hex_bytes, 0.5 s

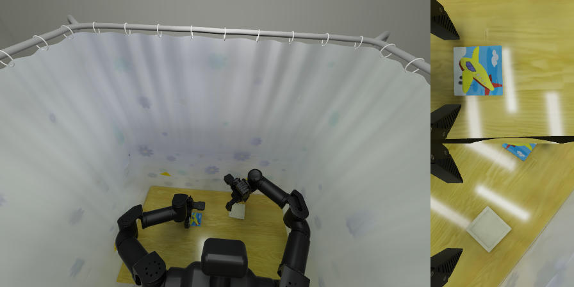R 166 1095 508, 0 100 0, 84 0 54, 108. L -144 1252 487, 0 100 0, -6 0 -100, 107. Camera 1257, 2 72 70, 100 -3 0

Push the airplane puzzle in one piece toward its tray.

80080080080080080000083C7F18898058067FB133
